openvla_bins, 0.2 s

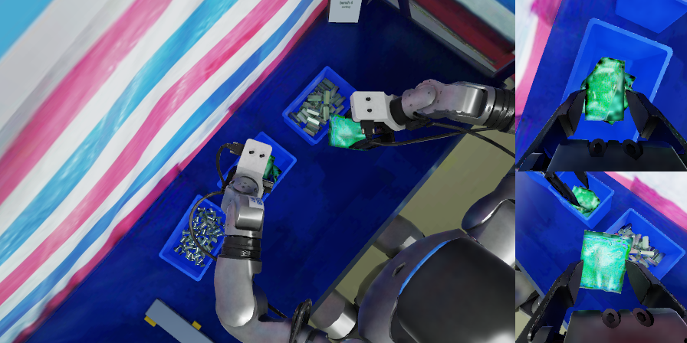R 183 -79 800, -60 24 76, -5 -96 26, 58. L -5 3 858, 17 -27 95, 94 32 -7, 56. Camera 890, 0 -14 -99

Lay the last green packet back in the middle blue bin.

108 135 127 131 124 109 55 128 129 126 127 126 129 170
